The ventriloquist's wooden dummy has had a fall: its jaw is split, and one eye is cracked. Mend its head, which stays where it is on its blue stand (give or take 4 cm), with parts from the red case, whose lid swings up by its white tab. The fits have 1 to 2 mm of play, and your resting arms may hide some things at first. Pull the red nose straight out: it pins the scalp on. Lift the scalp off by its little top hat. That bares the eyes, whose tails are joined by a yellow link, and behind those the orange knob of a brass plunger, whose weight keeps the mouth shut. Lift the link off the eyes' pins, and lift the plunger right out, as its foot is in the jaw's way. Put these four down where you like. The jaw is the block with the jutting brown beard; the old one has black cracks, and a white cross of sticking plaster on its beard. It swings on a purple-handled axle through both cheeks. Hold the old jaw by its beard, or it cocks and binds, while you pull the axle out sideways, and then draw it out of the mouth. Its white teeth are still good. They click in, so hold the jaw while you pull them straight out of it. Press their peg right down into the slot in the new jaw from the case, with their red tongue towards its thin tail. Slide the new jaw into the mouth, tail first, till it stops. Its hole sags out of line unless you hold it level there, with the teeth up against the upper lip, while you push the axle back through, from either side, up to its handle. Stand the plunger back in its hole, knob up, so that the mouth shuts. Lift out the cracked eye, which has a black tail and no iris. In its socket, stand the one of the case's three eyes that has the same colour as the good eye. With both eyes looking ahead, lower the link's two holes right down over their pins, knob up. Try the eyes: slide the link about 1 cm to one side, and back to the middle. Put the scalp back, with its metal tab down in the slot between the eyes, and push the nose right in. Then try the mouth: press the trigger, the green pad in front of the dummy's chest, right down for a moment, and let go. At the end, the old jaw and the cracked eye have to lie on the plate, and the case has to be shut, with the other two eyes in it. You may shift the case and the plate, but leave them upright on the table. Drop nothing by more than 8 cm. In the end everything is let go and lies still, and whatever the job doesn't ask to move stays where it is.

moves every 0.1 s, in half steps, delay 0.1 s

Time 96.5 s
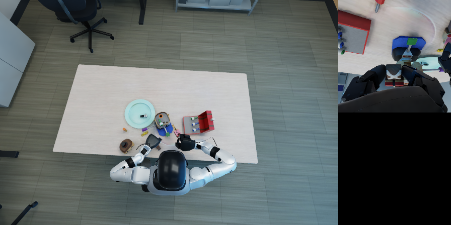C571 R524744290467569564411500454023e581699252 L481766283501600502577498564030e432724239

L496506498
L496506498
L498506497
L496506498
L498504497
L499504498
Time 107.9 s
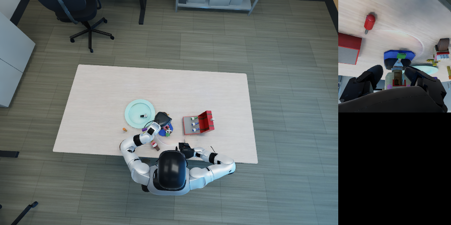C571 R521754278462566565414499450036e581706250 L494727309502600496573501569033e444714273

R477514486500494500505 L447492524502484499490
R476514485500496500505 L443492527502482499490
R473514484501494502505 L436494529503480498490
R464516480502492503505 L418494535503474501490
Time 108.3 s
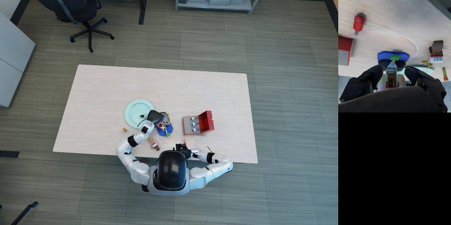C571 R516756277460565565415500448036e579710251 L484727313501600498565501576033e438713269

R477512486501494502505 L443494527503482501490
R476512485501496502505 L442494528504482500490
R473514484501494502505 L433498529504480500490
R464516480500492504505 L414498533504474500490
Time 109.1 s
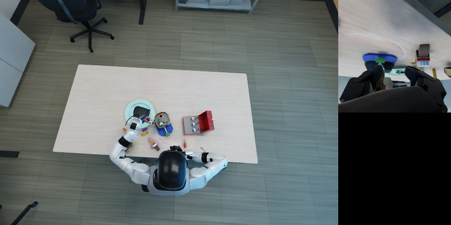C571 R507761274456562564417500444036e574717255 L463729321500600501547500588033e432710263

R478512483501494502505e481510519 L440512524503480501490
R477514482501494502505 L443524522504480500490
R473516479499494503505 L443536522506480501490
R463516479500492504505 L433550526504476502490
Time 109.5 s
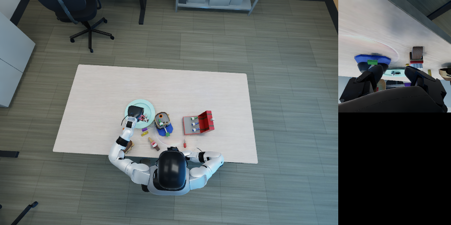C571 R502763272454561564419500442036e571720257 L454735325500600502538499593033e432711261

R478512483501494502505 L452534518504484502490
R478512483501494502505e477510517 L459544514502484503490
R472512482501494502505e472512520 L461556513504484502490
R465518479499492503505 L458572515502482503490
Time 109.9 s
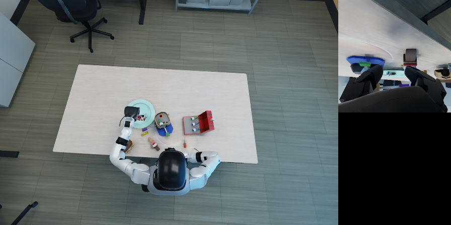C571 R498765271452560564420500440036e568723259 L449742327499600503531497595033e432714261

R479514482498496501505 L463550509501486502490
R479516490498496501505 L466550510502488503490
R474516493499494503505e469510518 L464558511502486503490
R468520494499494503505e459512521 L463572509499484503490
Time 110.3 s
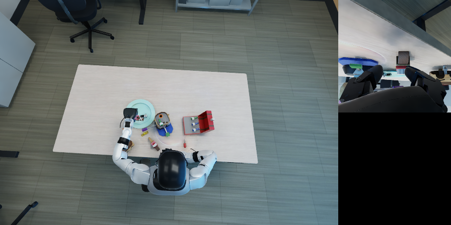C571 R493768270450559564421500439036e563726261 L444754329498600504523496597033e435718261

R480516494500494500505 L467554507499488503490
R488518496497496499505 L469542508502490503490
R487512499498496501505 L474536507502492503490
R485510502498498501505 L477536505502492503490
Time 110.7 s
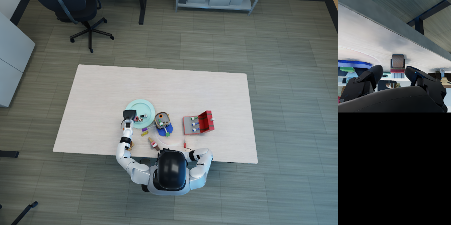C571 R491770271450559563422501438036e558727263 L441762330497600504518496598033e438721263

R486508500499498503505e475500513 L477530505499492503490
R488506500499498503505e476498515 L479524504499494503490
R492506495498496501505 L483518504499494503490
R496506493498496501505 L484516501
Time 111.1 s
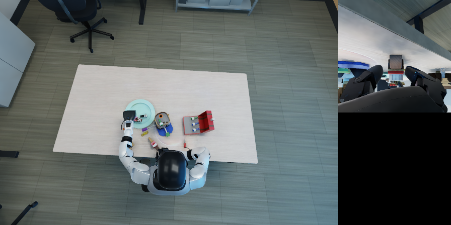C571 R488771272449558564422500438036e554728265 L439768331496600504515496599033e441723265

R492504495498496501505 L486514504
R491504496498496501505 L485512502501496502490
R490504495498496501505 L485514502
R493502493498496501505e485496510 L487508501
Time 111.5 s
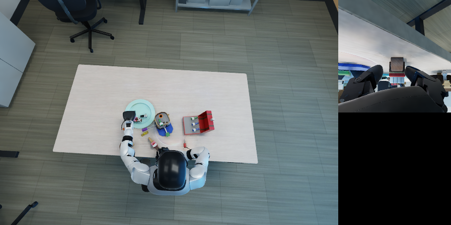C571 R488773273450559564422501438036e553728265 L437771331496600505513496599033e443723266

R493500493499496503505e488496510 L489504502
R496500490499496503505 L490500499
R499500491498496501505 L492500498
R497500492498496501505 L492498498
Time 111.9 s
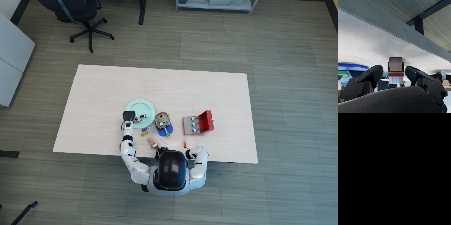C571 R487773273449558564422500438036e552728266 L437771332496600505513496599033e444723267

R496500490498496501505 L492498498
R498500494500498500505 L493500500
R500500496500498500505 L494500499
R499498498500500500505 L494500499
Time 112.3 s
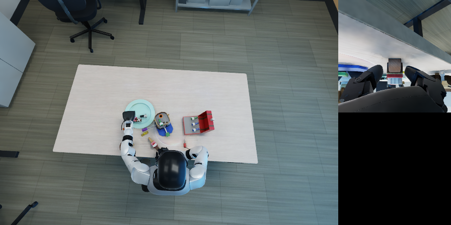C571 R488773272449559562423500437036e552727266 L436771332495600505513496599033e444723267

R498498501500500500505
R498498501500500500505
R498500501500500500505
R500500500500500500505
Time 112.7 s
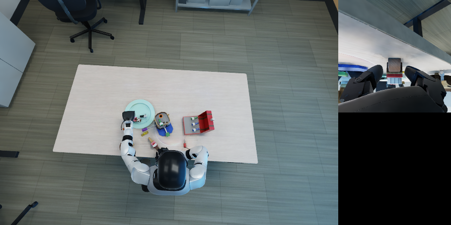C571 R487773272448559562423500436036e552727267 L436771332495600505513496599033e444723267

R500500500500500500505
R500500500500500500505
R500500500500500500505
R494506509500500500505
R488510515500500500505
R485514521500500500505
R488514519500502500505
R490512518500502500505
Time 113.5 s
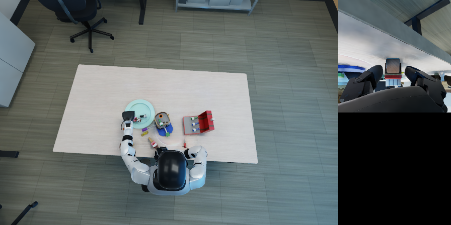C571 R485774274448558562423499436036e549728266 L436771332495600505513496599033e444723267

R492510517500502500505
R494508513502502499505
R495510510500502500505
R495512508500500500505
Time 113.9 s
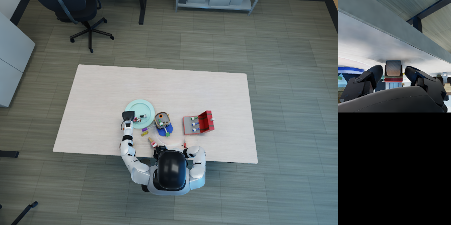C571 R484776276448558563423500436036e547729266 L436771332495600505513496599033e444723267

R498510508499500498505
R502506506499502498505
R502504503499502498505
R502504503499502498505
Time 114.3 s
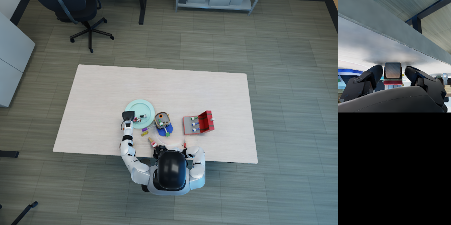C571 R483777277447558562423499436036e547730266 L436771332495600505513496599033e444723267

R502504503499502498505
R502504503499502498505
R502504503499502498505
R502504503502502499505
R501504502502502499462
R501502502501500497462
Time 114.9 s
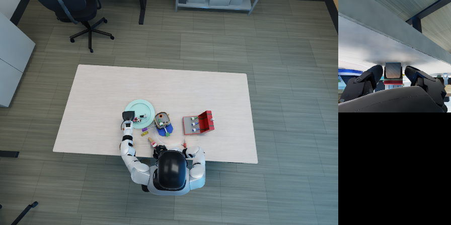C571 R483777278448557563423499437030e547730266 L436771332495600505513496599033e444723267

R501502497499498498474
R498504494497498499481
R498502494497498499481
R498502494497498499481
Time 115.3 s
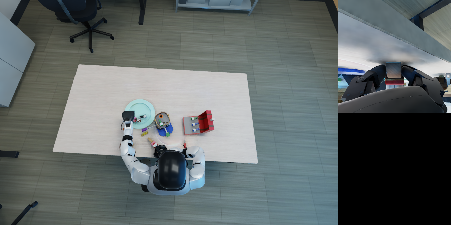C571 R483777278448558563422500437023e547730266 L436771332495600505513496599033e444723267

R500502493
R500502496
R500502496
R500502496
R500502496
R500502496
R502488499 L500500500500498500527
R503472501 L500500500500498500527
R504460500498500501490 L500480493500498500522
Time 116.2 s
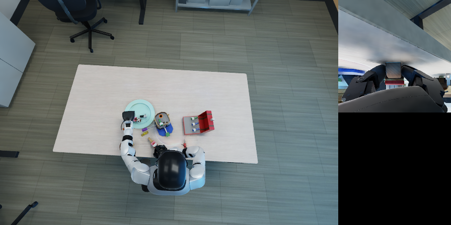C571 R483776278449560562423500436023e547729267 L436772331494600504512496599038e443723266

R507454503502504503490 L502462489500500500514
R506456501 L505432490503500498510
R504458500503502505490 L510416494506500494508
R506462501 L508416495506498491507
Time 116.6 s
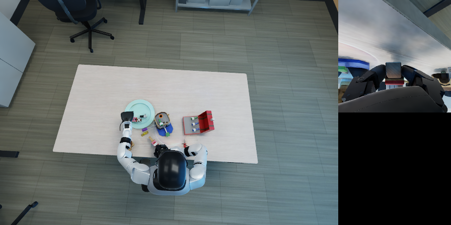C571 R485770279451560563421501439023e551725269 L435764328493600503511498599047e438721262

R511464502502504506490 L520426490508492479506
R518462505500508504490 L525438484507486467505
R526464507502510503490 L528452477509482459505
R528466506503510505490 L528464477509480459505
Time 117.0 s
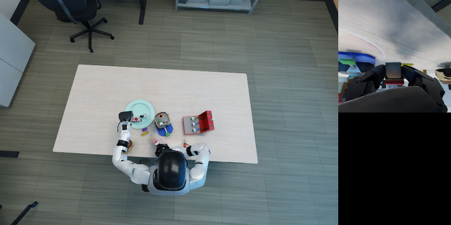C571 R489765280455560565418501443023e555721270 L438755324508600504504496600048e433720256

R530474507503512505490 L527474476509478459505
R532478506503512505490 L530478476511478458505
R533480507503512505490 L529480475511478458505
R535484506503514505490 L526480474512480459500
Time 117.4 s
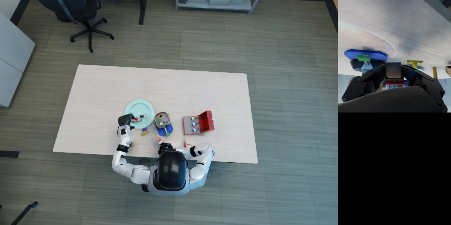C571 R495763281459560569414501448023e559719269 L442753319529595508492494599048e433723250

R534486505503514505490 L524478475510478460500
R534488505503514505490 L526480474510478460500
R535488506503512505490 L525480472510478460500
R536488508503512505490 L524482471510478460500
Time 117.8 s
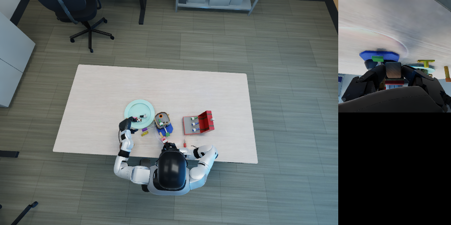C571 R502763282467560573410502457023e564718267 L448752313552584517476495597048e435728243

R531488516503512505490 L522482472509480461500
R526488519502510506490 L522484472509480461500
R514488515502506506490 L514488481507486474500
R509490518503506505490e498492508 L509502487505490482500
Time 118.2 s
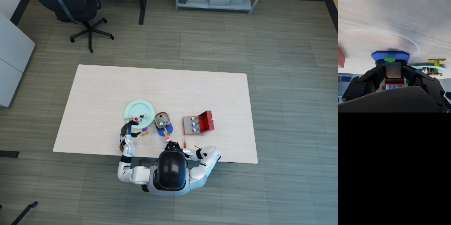C571 R508763284471560574407501463023e566716265 L452750308567570526465499594048e439732237

R501490516503502505490e493492512 L503512493504494491500
R502492518 L505518492502494492500
R501494513 L502518492503494493500
R499494513 L502518492503494493500
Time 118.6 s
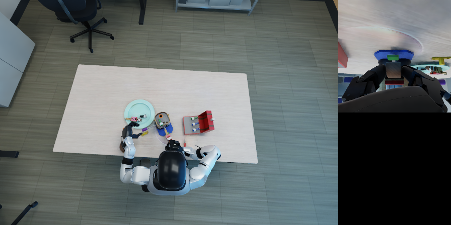C571 R508762287471560575407500464023e566716266 L453752307569566529462500592048e442734235

R499494513 L503518493500496493500
R500492514 L501516494501496494500
R500490514 L503516493501496494500
R498490511 L501510494
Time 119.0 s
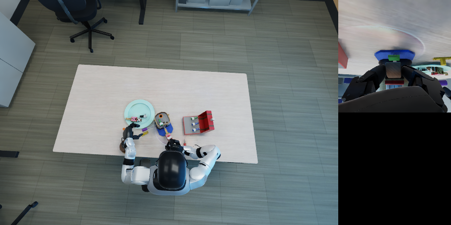C571 R508762288471560575407500464023e566715267 L454755306571563531460501592048e443735233

R498490508 L500504496
R497490507 L498502497
R499490506 L498502497
R499490506
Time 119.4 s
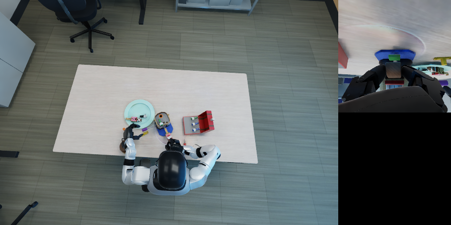C571 R508762288471560575407500464023e566715267 L454756306571563531460500592048e444736233

R499492506
R500494504
R499496503
hold
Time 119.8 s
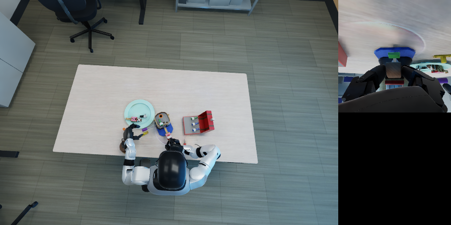C571 R508761289470559575407499464023e566715267 L454756305571563531459501591048e444736232

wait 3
R495500515502502499490
R489498531
R484500541500504500490
R484502541
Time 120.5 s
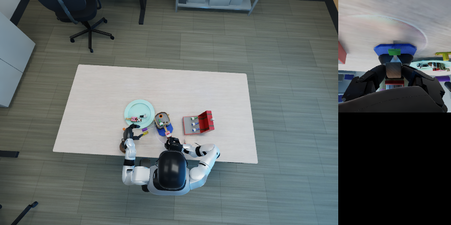C571 R506761292471557577407500464023e565715268 L454756305571563531459501591048e444736232

R489504531
R491502527
R492502524
R491500523499502498490
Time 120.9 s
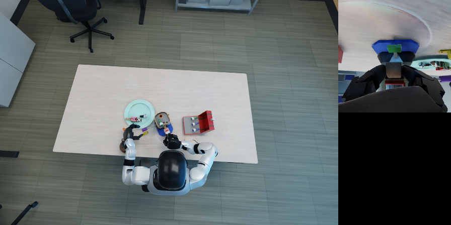C571 R504761298471557577406500465023e562715270 L454756305571563531459501591048e444736232

R491500520
R492500517
R493500519
R493500519
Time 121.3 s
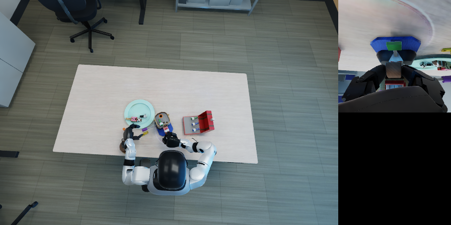C571 R503761300472558577406500466023e561715271 L454756305571563531459501591048e444736232

R493500519
R494500513
R495498508
R498498504
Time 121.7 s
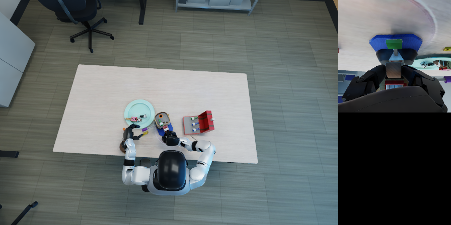C571 R502761302472558577406501466023e559715271 L454756305571563531459501591048e444736232

R498498504
R498498504
hold
hold
hold
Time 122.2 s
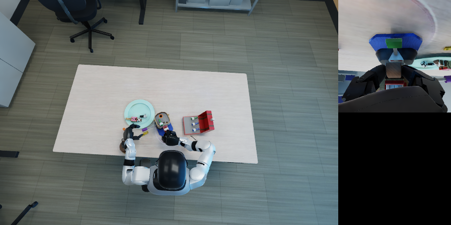C571 R502761303473558577406500466023e559715271 L454756305571563531459501591048e444736232

hold
hold
R495500510
R491500520
R489502528
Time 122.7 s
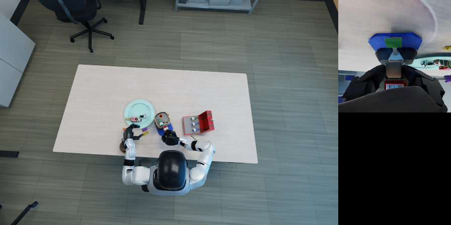C571 R501761304472558577406500466023e558715272 L454756305571563531459501591048e444736232

R491502527
R496500519
R496498517
R495496515
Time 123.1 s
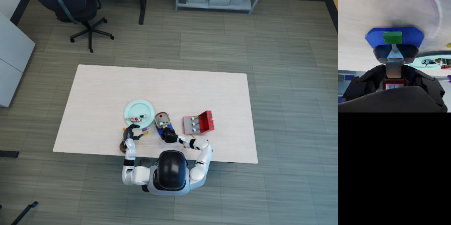C571 R500761308472558577406500466023e556715273 L454756305571563531459501591048e444736232

R495496515
R497498514
R495500515
R495500515
